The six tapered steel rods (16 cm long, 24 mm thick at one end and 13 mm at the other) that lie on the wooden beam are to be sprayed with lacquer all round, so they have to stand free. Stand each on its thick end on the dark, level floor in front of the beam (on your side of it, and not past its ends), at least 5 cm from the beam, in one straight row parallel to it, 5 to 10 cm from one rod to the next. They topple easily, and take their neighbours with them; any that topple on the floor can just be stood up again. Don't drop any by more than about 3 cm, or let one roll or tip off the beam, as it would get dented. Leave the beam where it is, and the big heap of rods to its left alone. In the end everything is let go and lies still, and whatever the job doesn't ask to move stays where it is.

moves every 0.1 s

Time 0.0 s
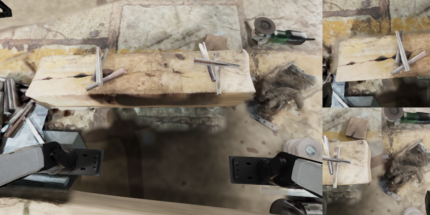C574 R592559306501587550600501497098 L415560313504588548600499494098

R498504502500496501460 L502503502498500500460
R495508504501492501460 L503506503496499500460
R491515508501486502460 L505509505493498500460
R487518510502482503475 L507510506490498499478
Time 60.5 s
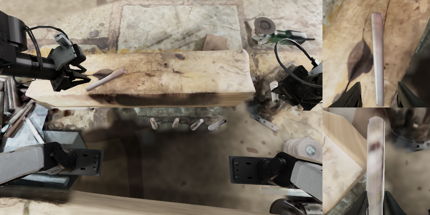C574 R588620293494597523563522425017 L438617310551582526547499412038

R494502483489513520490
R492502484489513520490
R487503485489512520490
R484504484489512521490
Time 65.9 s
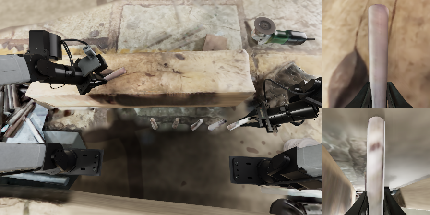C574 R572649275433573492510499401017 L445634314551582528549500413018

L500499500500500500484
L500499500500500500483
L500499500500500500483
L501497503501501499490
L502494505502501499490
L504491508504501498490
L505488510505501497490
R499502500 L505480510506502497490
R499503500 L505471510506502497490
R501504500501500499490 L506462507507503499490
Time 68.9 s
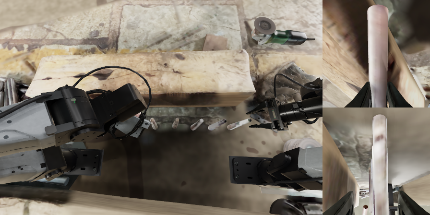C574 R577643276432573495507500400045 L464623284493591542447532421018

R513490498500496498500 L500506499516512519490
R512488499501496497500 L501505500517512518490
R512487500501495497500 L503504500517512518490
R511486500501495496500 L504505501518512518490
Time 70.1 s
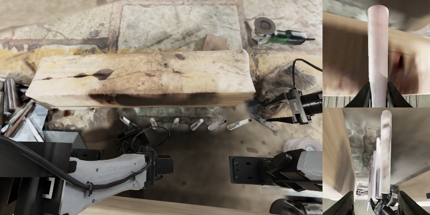C574 R583629279436576496513506401045 L469641274473564572408505461018

R505489501502494497500 L508507511514513513490
R504493500502495497500 L507501511512510509490
R504494500502495497500 L506500510510508506490
R504495501502495496500 L506499510508506504490
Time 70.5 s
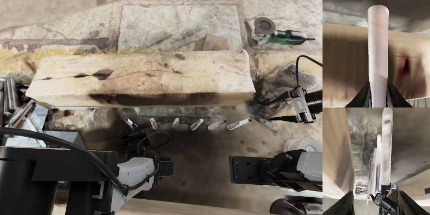C574 R583626279436577496515508401045 L470648274474558577405500468018

R505495502502495496500 L505501509508505505490
R505495502502495496500 L503500509507504505490
R505495502502495496500 L503498509507504505490
R505496502502495496500 L502495509507504504490
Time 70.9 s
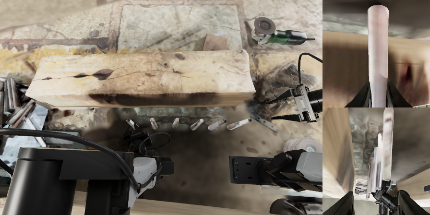C574 R583624280437577497516509402045 L470651274474558577405500468018

R504495502502495496500 L501494507506504504490
R504495502502495496500 L501494506505503504490
R504495502502495496500 L500495505504502503490
R504495503502495496500 L500498504503502503490
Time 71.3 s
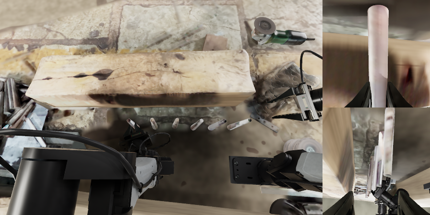C574 R583622280437578497517510402045 L471652274475558578405501468018

R505497502502495497500 L500498504503502503490
R505499502502495497500 L500497504503502503490
R505501501501496497500 L500497504502501503490
R505502501501496497500 L500497504502501503490
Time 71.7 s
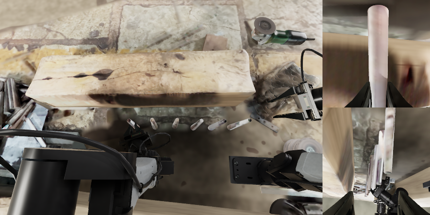C574 R583621280437578496518510402045 L471652274475558578405500469018

R505502502501496496500 L500497504502501503490
R505502502501496496500 L500497503502501503490
R504502502501497497500 L500498503502501502490
R503502501 L500498503502501502490
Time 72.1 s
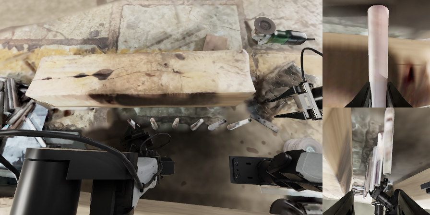C574 R584621280439579495521510403045 L471652275475557578405500469018

R502502501 L499497502
R502502501 L499498502
R501501501 L499498502
R501501502 L499498501
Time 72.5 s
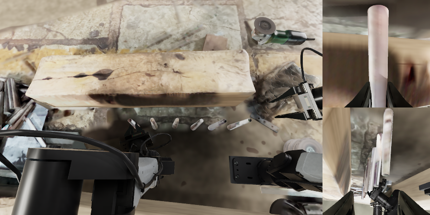C574 R584621280440580495522510403045 L471652275475556579405499470018

R501501502 L499498501
R501501502 L498498501
L498498501
L499498501
L499498501
L499498501
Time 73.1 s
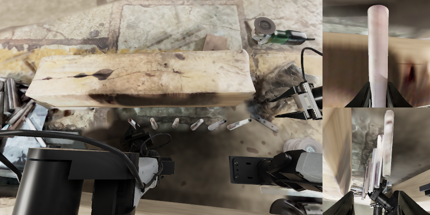C574 R585621281440580495522511403045 L471652275475556579405499470018

L499498501
L499498501
L499498501
L499498501
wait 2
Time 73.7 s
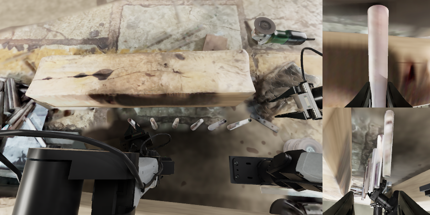C574 R585621281440580495522510403045 L471652275475556579405499470018

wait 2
L500501500
L500502500
L500504499
L500506498498499499490
L500506498498499499529
L501505498498499498529
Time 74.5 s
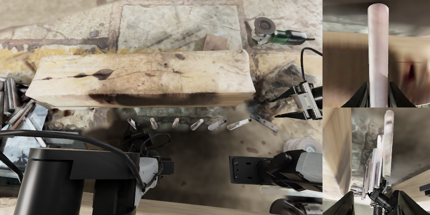C574 R585621281440580495522510403045 L471651275475555580404498471034

L501505498498499498524
L500507496497498498500
L500508496496498498500
L500508495496498498500
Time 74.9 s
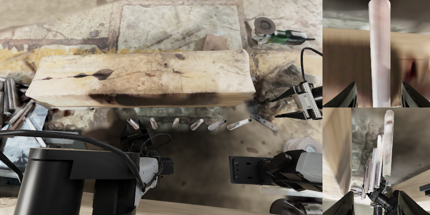C574 R585621281440580495522511403045 L471651276475553581404498471046

L501506491496498498500
L503503487496498498500
L506496479497498498500
L507489473497498499500
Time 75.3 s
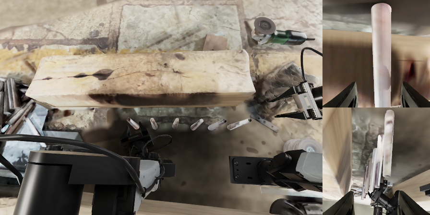C574 R585621281440580495522511403045 L473650273475555580404499471046

L506480469497498499500
L503473469497497500500
L500459477498497500500
L498448485499497500500
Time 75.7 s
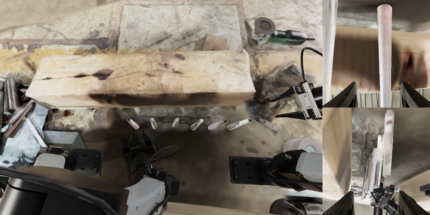C574 R585621281440580495522511403045 L476642265477556580404500472046

L494444493499497501500
L493444497500498503500
L492454498500498504500
L493462499500499504500
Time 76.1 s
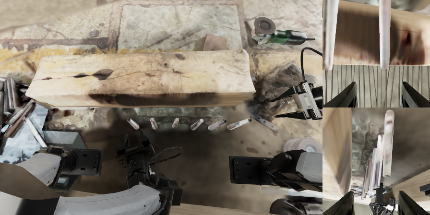C574 R585621281440580495522511403045 L476627264477555580404501471046

L493475499500499503500
L495485498
L498492498
L500495497
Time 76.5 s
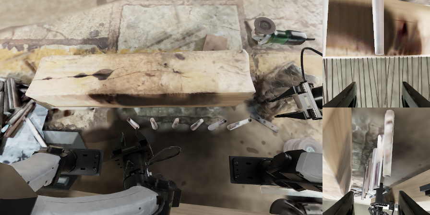C574 R585621281440580495522511403045 L474623265475554580404497471046

L501496497
L501496497
L501496497
L501497497
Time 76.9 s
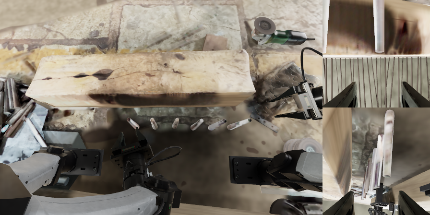C574 R585621281440580495522511403045 L475622265475554580404498471046

L500499498
hold
hold
hold
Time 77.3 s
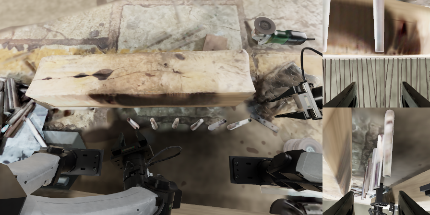C574 R585621281440580495522511403045 L475622264474555580405499470046

hold
hold
hold
hold
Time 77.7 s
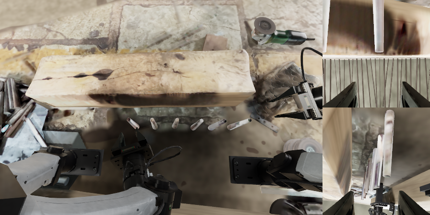C574 R585621281440580495522511403045 L475622264474555579405499470046

hold
hold
hold
hold
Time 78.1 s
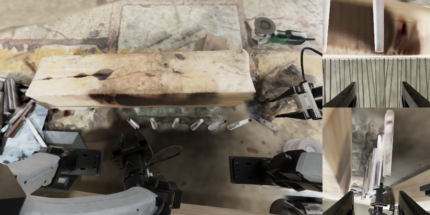C574 R585621281440580495522511403045 L475622264474555579405499470046

hold
hold
hold
hold
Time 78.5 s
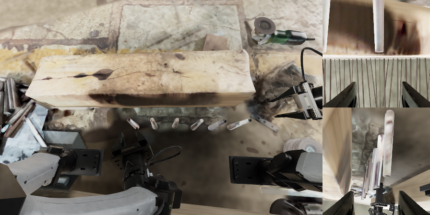C574 R585621281440580495522511403045 L475622264474555579405499470046

done
